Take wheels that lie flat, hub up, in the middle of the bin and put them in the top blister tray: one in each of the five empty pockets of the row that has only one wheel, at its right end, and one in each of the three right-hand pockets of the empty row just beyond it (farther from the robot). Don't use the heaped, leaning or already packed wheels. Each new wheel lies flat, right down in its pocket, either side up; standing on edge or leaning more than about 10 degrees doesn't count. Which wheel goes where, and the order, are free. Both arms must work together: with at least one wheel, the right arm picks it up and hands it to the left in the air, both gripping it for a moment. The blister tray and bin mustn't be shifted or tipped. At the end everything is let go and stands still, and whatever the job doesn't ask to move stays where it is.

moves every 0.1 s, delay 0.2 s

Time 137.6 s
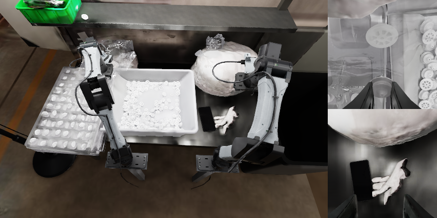C562 R582651361501590544600501496046 L420694405503599515600498491020

L484494505
L484494505
L485495505
L487494504
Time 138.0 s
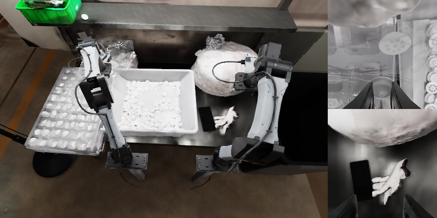C562 R582651361501590544600501496046 L417694407503599516600499491020

L490493502
L491493501
L491492500
L491493500
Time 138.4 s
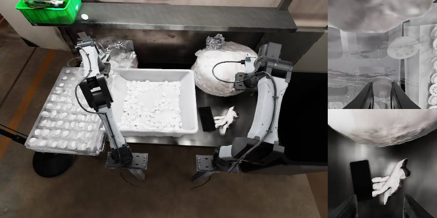C562 R582651361501590544600501496046 L416694408503599516600499491020

L493494500
L496496500
L500498500
hold
